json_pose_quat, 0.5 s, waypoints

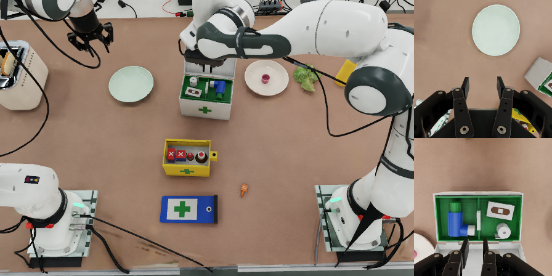R 459 -10 241, 3 1 -100, 17 99 1, 24. L 468 356 329, 0 0 -100, 33 -94 0, 49. Camera -231 7 1070, 44 -1 -90, -3 -100 0
{"right": {"position": [0.459, -0.010, 0.241], "rotation": [0.016, 0.084, 0.996, 0.006], "gripper": 0.024}, "left": {"position": [0.468, 0.356, 0.329], "rotation": [0.002, 0.986, 0.168, 0.001], "gripper": 0.049}}

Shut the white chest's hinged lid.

{"right": {"position": [0.528, -0.020, 0.277], "rotation": [0.045, 0.073, 0.996, -0.005], "gripper": 0.058}, "left": {"gripper": 0.050}}
